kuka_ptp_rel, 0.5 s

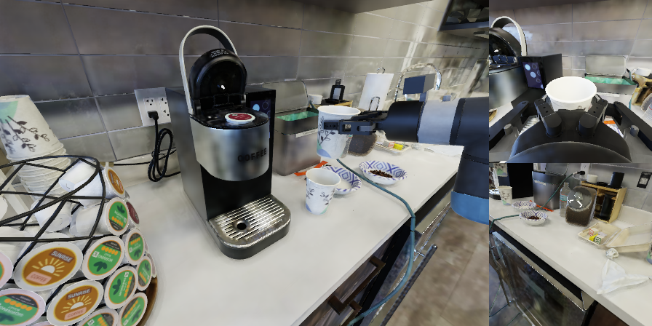R joints -177 -76 128 -220 -85 -1, 597 185 266, 97 13 -21, 13 -99 0, 79. Camera 343 615 397, 73 -49 -47, -56 -83 0

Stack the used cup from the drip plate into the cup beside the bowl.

PTP_REL {A1 0.41, A2 2.80, A3 0.64, A4 -3.42, A5 -0.36, A6 0.08}
